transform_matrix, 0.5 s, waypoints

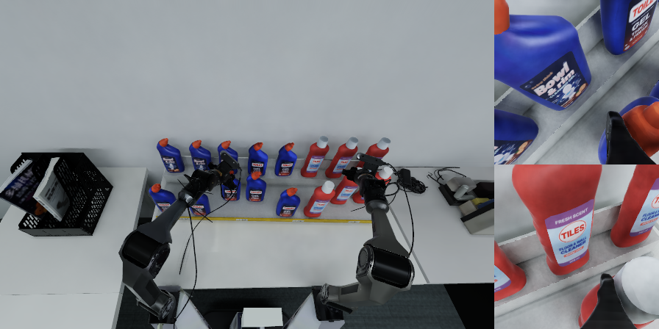R 426 -462 254, 70 -33 -64, -42 -91 0, 39. L 442 74 224, 64 -31 -70, -64 -72 -27, 32. Camera -71 30 947, 62 -4 -79, -2 -100 3
right matrix: 0.579 -0.421 0.698 0.426 -0.266 -0.907 -0.327 -0.462 0.771 0.004 -0.637 0.254; gripper: 0.039
left matrix: 0.418 -0.645 0.640 0.442 -0.624 -0.716 -0.314 0.074 0.660 -0.268 -0.702 0.224; gripper: 0.032

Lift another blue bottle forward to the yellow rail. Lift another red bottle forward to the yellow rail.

right matrix: 0.565 -0.418 0.711 0.428 -0.252 -0.908 -0.334 -0.461 0.786 0.010 -0.619 0.276; gripper: 0.000
left matrix: 0.408 -0.644 0.647 0.443 -0.624 -0.714 -0.318 0.073 0.667 -0.275 -0.693 0.245; gripper: 0.000
